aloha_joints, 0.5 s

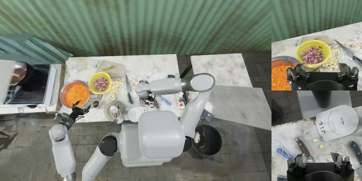R joints -117 -71 89 117 24 -4 -71, 302 -49 193, -2 -17 -98, 18 97 -17, 71. L joints 136 -51 -111 -124 -55 31 49, 297 439 274, 76 -32 -57, -39 -92 -1, 88. Camera 37 47 1308, 31 0 -95, -5 -100 -1
[2.372, -0.890, -1.929, -2.157, -0.962, 0.538, 0.852, 1.00, -2.038, -1.243, 1.560, 2.044, 0.415, -0.064, -1.233, 0.81]

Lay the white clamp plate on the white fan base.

[2.372, -0.890, -1.929, -2.157, -0.962, 0.538, 0.852, 1.00, -2.135, -1.150, 1.410, 1.702, 0.506, -0.180, -1.180, 0.82]
